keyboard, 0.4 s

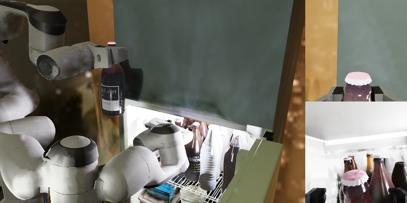R 113 442 1018, 58 5 81, 80 13 -58, 78. L -148 89 896, 48 -8 88, 88 0 -48, 33. Camera 684, 0 31 95, 100 0 0

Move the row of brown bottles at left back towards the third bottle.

R> x55 L> f1 x33
